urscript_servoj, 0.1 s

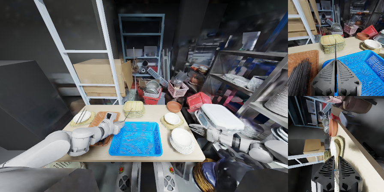R joints -87 -59 2 -63 109 -57 35, 317 -374 94, 69 63 -35, -27 -23 -94, 14. L joints 108 59 -9 -145 -67 37 29, 307 191 155, 74 -24 -62, -31 -95 1, 5. Base. Camera -114 24 683, 84 0 -55, 0 -100 0
servoj([-1.5227, -1.0350, 0.0411, -1.1005, 1.9069, -0.9957, 0.6052]) # right
rq_move(224) # right
servoj([1.8904, 1.0263, -0.1537, -2.5273, -1.1741, 0.6439, 0.5090]) # left
rq_move(244) # left
set_base([0.000, 0.000, 0.0000])

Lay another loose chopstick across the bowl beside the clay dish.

rq_move(220) # right
servoj([1.8057, 1.0382, -0.0829, -2.5240, -1.1912, 0.6617, 0.5257]) # left
rq_move(255) # left
set_base([0.000, 0.000, -0.0002])
